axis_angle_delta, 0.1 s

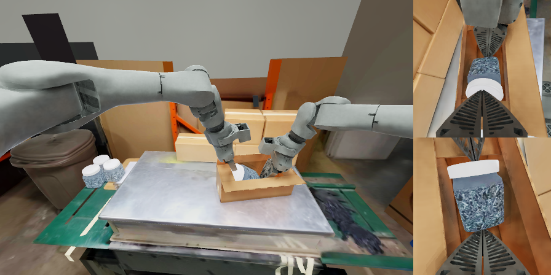R 594 -210 59, 16 29 -94, 99 -10 14, 0. L 583 -83 131, 23 -33 -91, -97 -12 -20, 0. Base. Camera 59 28 577, 87 0 -50, -1 -100 -1

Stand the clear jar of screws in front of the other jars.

right position: -0.1 0.8 0.0; rotation: 0.84 0.02 0.54 1.1
left position: -0.4 -1.0 0.4; rotation: -0.70 0.30 -0.64 1.0
base: 0.0 0.0 0.0
